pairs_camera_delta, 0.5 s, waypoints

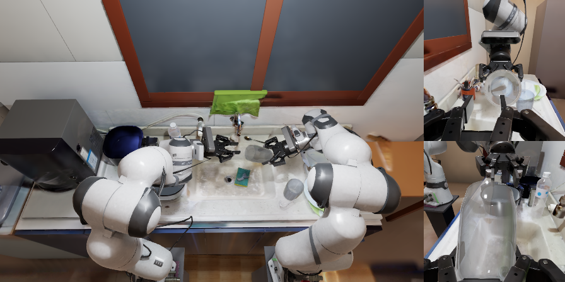R 238 76 1171, -89 35 30, -15 -83 53, 70. L 115 33 1125, 96 0 26, 15 83 -53, 43. Camera 1277, 0 -54 -84

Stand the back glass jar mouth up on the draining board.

R: position x=-1 y=+2 z=+0 rotation rx=-0.2 ry=+0.3 rz=+0.0 grip=-40 | L: position x=+46 y=-2 z=+14 rotation rx=+0.0 ry=-0.1 rz=+0.1 grip=-1
